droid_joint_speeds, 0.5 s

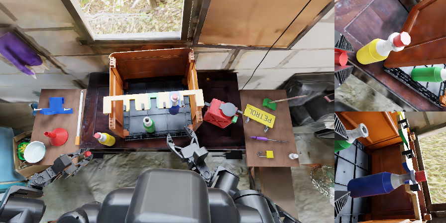R joints 28 -44 37 -146 -27 11 -29, 301 -34 214, 85 47 -24, 43 -88 -22, 79. L joints 85 37 56 -135 20 3 -42, 199 381 156, 49 -44 -75, -78 -60 -16, 23. Camera 150 -1 1049, 28 1 -96, 0 -100 -1

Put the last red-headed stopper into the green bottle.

[0.69, -0.18, -0.40, 0.39, 0.01, -1.00, 0.05, 0.41, -0.18, -0.31, -0.71, -0.39, -0.05, -0.25, 0.49, 1.00]
